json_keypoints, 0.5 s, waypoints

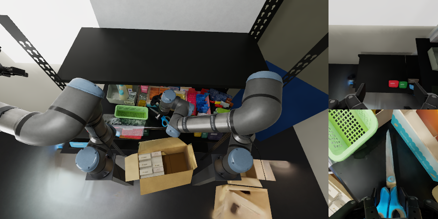R 341 21 44, 12 13 -98, 77 -64 0, 46. L 377 765 414, 48 0 -88, 0 -100 0, 88. Camera -174 17 1015, 51 -2 -86, 0 -100 2
{"right": {"points": [327.5, 5.0, 161.8, 316.1, 42.2, 43.6, 366.8, 0.1, 43.9]}, "left": {"points": [319.8, 765.0, 519.5, 377.3, 710.9, 414.3, 377.2, 818.5, 413.9]}}

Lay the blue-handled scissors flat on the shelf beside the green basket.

{"right": {"points": [338.4, 19.5, 139.0, 341.3, 44.7, 20.9, 363.0, 26.6, 20.9]}}
